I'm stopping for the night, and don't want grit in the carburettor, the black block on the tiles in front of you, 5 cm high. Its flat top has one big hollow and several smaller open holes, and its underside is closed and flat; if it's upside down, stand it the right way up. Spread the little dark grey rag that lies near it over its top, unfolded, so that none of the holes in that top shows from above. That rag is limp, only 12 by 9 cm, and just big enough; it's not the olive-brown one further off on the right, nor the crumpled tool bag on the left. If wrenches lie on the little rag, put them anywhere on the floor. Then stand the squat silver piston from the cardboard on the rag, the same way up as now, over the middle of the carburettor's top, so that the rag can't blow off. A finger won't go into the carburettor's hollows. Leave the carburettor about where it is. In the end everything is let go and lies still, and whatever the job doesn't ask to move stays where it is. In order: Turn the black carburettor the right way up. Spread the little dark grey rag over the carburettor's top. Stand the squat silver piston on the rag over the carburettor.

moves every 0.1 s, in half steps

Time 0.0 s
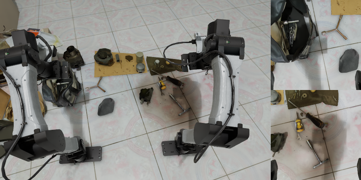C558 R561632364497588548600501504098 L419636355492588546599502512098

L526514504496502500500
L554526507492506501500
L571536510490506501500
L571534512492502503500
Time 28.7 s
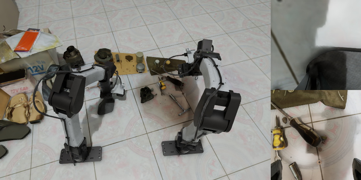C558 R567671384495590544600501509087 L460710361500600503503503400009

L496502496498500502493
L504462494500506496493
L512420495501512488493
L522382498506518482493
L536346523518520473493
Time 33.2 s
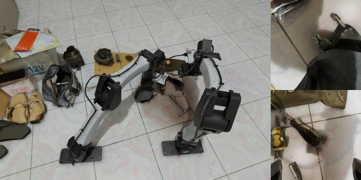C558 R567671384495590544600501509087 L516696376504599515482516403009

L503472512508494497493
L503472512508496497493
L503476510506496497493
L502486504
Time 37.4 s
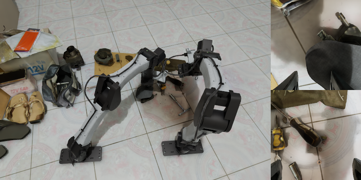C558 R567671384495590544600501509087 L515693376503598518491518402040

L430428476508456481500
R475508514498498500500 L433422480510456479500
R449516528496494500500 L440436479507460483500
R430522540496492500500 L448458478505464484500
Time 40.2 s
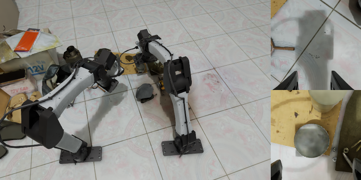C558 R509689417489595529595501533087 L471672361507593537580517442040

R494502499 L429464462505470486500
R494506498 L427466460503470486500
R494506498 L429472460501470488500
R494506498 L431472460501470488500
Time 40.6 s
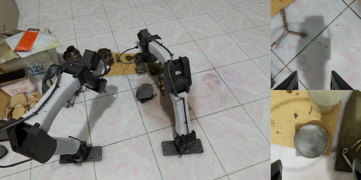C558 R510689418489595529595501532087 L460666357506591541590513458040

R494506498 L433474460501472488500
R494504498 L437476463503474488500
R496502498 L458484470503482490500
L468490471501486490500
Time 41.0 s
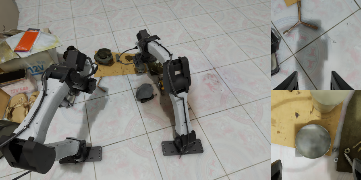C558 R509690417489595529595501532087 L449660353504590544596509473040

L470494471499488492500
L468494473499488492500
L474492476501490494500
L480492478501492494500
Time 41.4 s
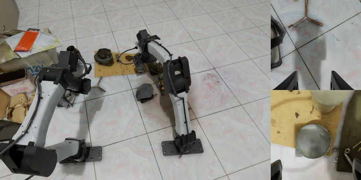C558 R509690417489595529595501532087 L444659351503590543598506480040

L484494479500494496500
L484492481500494496500
L485492483502494496500
L485490483502494496500
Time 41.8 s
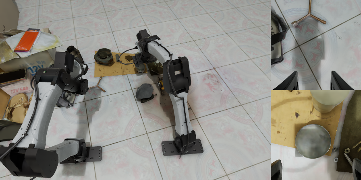C558 R509690417489595529595501532087 L441658350502590543599505484040

L487490483502496496500
L493492485
L497492490
L499492490
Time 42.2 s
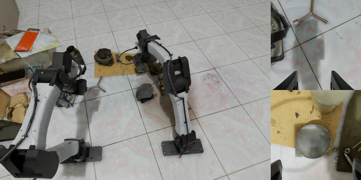C558 R509690417489595529595501532087 L440658350502590543599504486040

L499492490
L499492490
L499492490
L501492492
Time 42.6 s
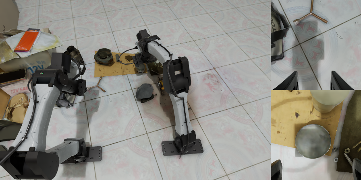C558 R509690417489595529595501532087 L440657349503590543599503487040

L500496496
hold
hold
hold
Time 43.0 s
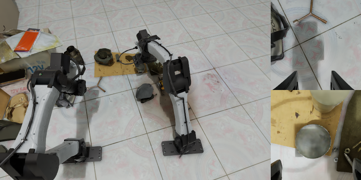C558 R509690417489595529595501532087 L440657348503590544599503486040

hold
R493524509
R489542517
R487548517
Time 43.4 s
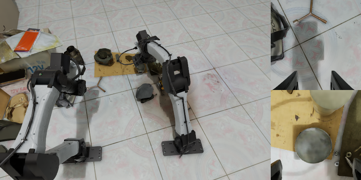C558 R508691418489595530595501532087 L440657348503590544599503486040

R491550513
R493538515
R495534516
R495528510
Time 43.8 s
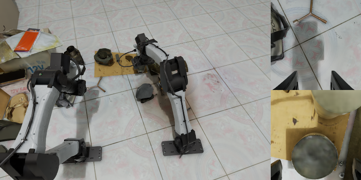C558 R507698420489595529595501533087 L440657348503590544599503486040

R497526508
R497522508
R497524510
R497526508
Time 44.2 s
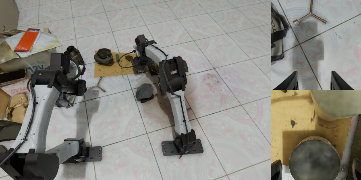C558 R506701421489595529595501533087 L440657348503590544599503486040

R497528508
R497526508
R498520506
R498514504
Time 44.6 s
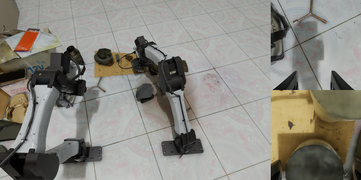C558 R506704422489595529595501533087 L440657348503590544599503486040

R498508504
R498508504
R500508504
R500504502
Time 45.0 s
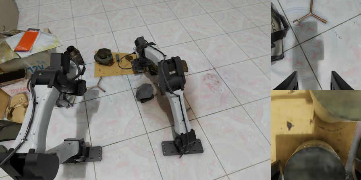C558 R506705422489595528595501532087 L440657348503590544599503486040

hold
hold
hold
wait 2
R500498502500500500460
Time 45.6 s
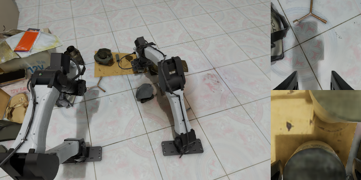C558 R506705422489595529595501532087 L440657348503590544599503486040

R500498502500500500460
R500498502500500500460
R500498502500500500460
R500498502500500500460
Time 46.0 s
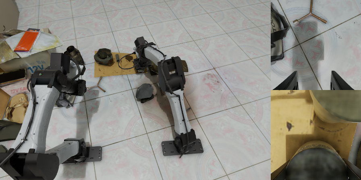C558 R506705422489595529595501532059 L440657348503590544599503486040

R500498502500500500460
R501456490
R504416478
R503384466
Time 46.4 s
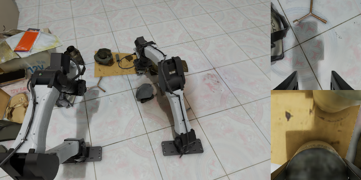C558 R507704418492597522595500532059 L440657348503590544599503486040

R499354464512500505490
R498352454517500507490
R503372438517500507490
R510416425510500505490
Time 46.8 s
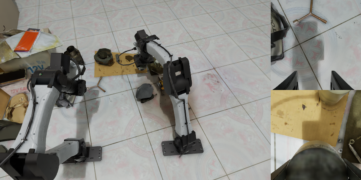C558 R507687413490596527595501533059 L440657348503590544599503486040

R513450417
R515464413
R515462413
R515458413504502498490
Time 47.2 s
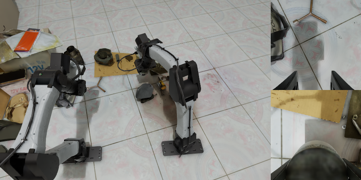C558 R509683399490596526594501533059 L440657348503590544599503486040

R516464411504502494490
R516476411503502492490
R520486411501502490490
R523492418501502488490
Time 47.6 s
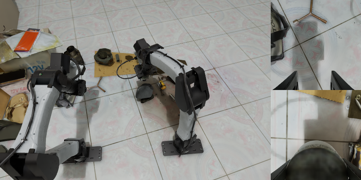C558 R509680387493596526594497534059 L440657348503590544599503486040

R525494424501502488490
R524494434501502490490
R522494450501504492490
R519500460501504494490
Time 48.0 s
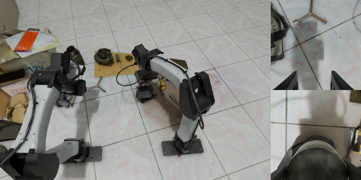C558 R510680378498597526594493534059 L440657348503590544599503486040

R517506465501504494490
R517510465
R517508469
R514504473
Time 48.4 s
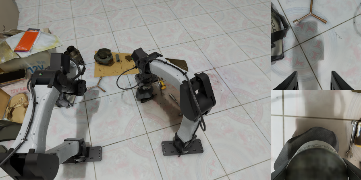C558 R512682374501597524594491533059 L440657348503590544599503486040

R512502477504500498490
R512504475
R512502479
R511498483
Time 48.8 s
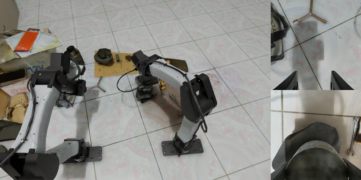C558 R512684372502597524594490533059 L440657348503590544599503486040

R511494487
R509492487
R507492491
R504498494
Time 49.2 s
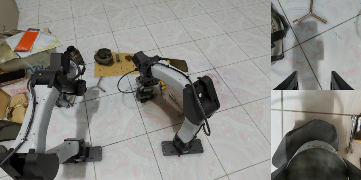C558 R513683371502597526594490533059 L440657348503590544599503486040

R504502496
R502504498
hold
hold
R500512500
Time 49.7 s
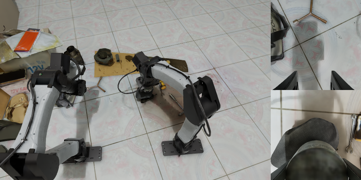C558 R513683371502597526594489533059 L440657348503590544599503486040

R500524500
R502528498
R502526498
R502524500
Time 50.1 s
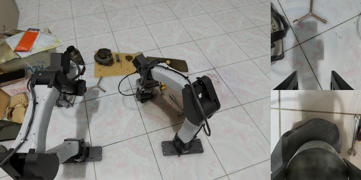C558 R513686371501596527594490533059 L440657348503590544599503486040

R500518500
R502520498
R502524498
R502528498
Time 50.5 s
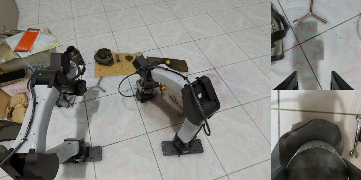C558 R513688371501596527594490533059 L440657348503590544599503486040

R502522498
R500516498
R500514500
R500514500
R500514500
R500514500
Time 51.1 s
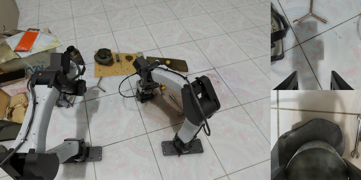C558 R513689371501596527594490533059 L440657348503590544599503486040

R500514500
R500510500
R500508500
R500506500
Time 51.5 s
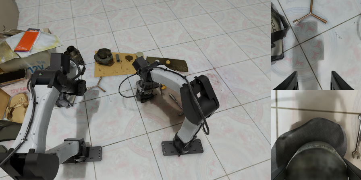C558 R513691371502596526594489533059 L440657348503590544599503486040

R500504500
R500504500
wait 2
R500502500498500500522
R500502500498500500522
R500502500500500500518
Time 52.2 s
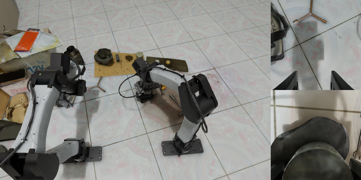C558 R513692370503597525594489533079 L440657348503590544599503486040

R500490500
R500488500
R500488500
R499450490
R500414478
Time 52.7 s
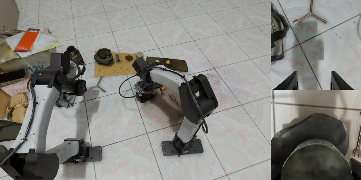C558 R514691368504597522594488533079 L440657348503590544599503486040

R514388477509506507500
R523378490519512514500
R547400492521518516500
R561422495521522518500
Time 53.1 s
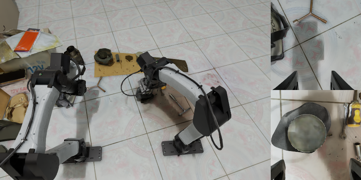C558 R519674364500595530595491528079 L440657348503590544599503486040

R573444496517524515500
R559472487507518511500
R550488482503512508500
R544494482499510508500
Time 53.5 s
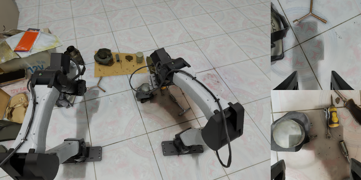C558 R529666364498592539598495517079 L440657348503590544599503486040

R542492483499510508500
R533492485499506506500
R527498484499504506500
R521502484
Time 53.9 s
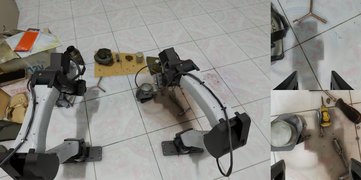C558 R534663363497591542599498511079 L440657348503590544599503486040

R519504486498502504500
R517504487
R519504488496502504500
R519504488496502504500
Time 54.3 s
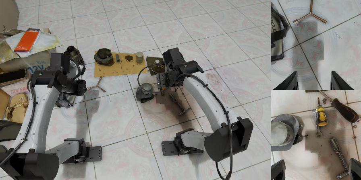C558 R537662363497590544600499509079 L440657348503590544599503486040

R513504489
R507508489
R503510490
R505510490
R505510490
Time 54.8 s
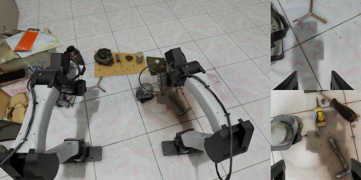C558 R538661362496590544600500508079 L440657348503590544599503486040

R505510490
R501508494
R500506496
R500504498
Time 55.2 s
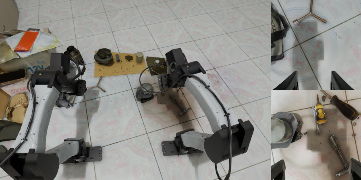C558 R538662361496591542600501509079 L440657348503590544599503486040

hold
hold
hold
hold
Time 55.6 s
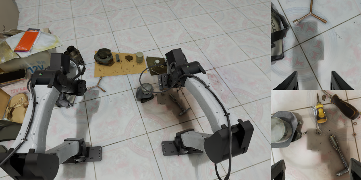C558 R538662361495591542600501509079 L440657348503590544599503486040

hold
hold
hold
hold
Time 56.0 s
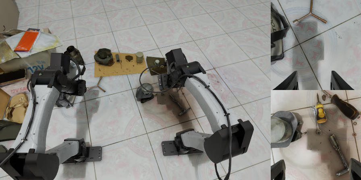C558 R538663361495591542600501509079 L440657348503590544599503486040

hold
hold
hold
hold
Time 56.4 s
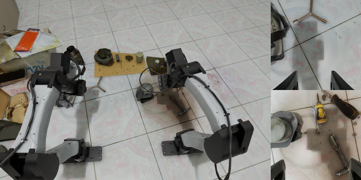C558 R538663361495591542600501509079 L440657348503590544599503486040

done
